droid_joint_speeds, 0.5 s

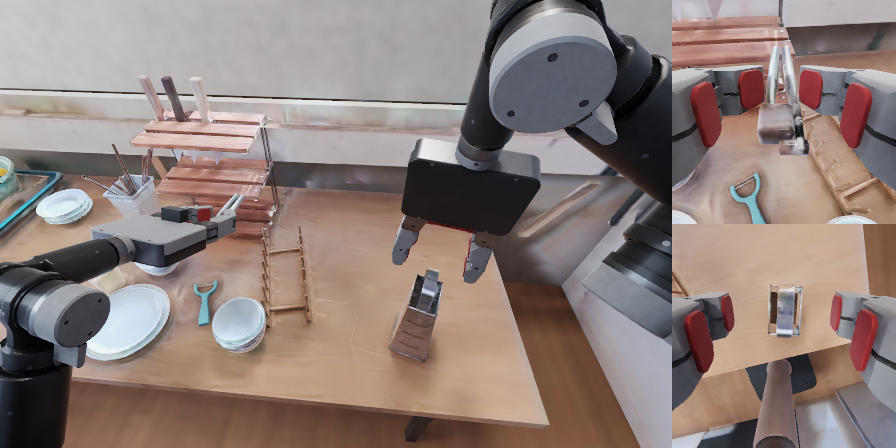R joints -12 109 -148 71 52 -121 -87, 435 -181 279, 18 -7 -98, -36 -93 1, 106. L joints -98 -107 121 -126 20 82 -4, 621 263 228, 82 -24 -51, -28 -96 0, 24. Torso joints 84. Base. Camera 78 -1 741, 71 0 -71, -1 -100 0

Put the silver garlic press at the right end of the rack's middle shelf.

[0.00, 0.00, 0.00, 0.00, 0.00, 0.00, 0.00, 0.00, -0.08, -0.02, 0.13, 0.19, 0.21, -0.04, -0.28, 0.78, 0.000, 0.000, 0.000, 0.000]
